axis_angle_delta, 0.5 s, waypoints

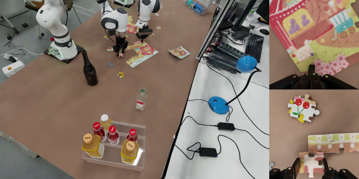R 375 -326 33, -2 -3 -100, 41 91 -4, 51. L 456 -57 15, 1 1 -100, -79 -61 -1, 0. Camera 851 -1140 873, -20 53 -82, 90 44 6

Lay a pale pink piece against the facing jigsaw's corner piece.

right position: 1.4 1.2 -1.4; rotation: 0.54 -0.35 0.77 2.5; gripper: 1.1
left position: -0.2 0.2 -1.2; rotation: -0.21 -0.57 0.80 0.1
